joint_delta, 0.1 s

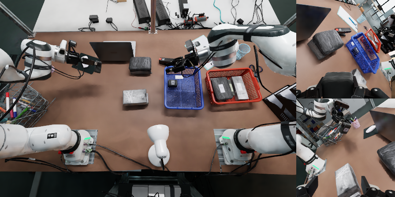R joints 9 2 24 -133 90 125 -94, 396 -61 288, -9 92 -39, 82 -15 -55, 82. L joints 9 -4 -3 -141 -66 111 78, 459 364 248, 5 -84 -53, -55 -47 69, 54. Camera -11 34 933, 32 2 -95, 0 -100 -2

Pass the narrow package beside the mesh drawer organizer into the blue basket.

R505544506513559492463500 L480505487488406476563460
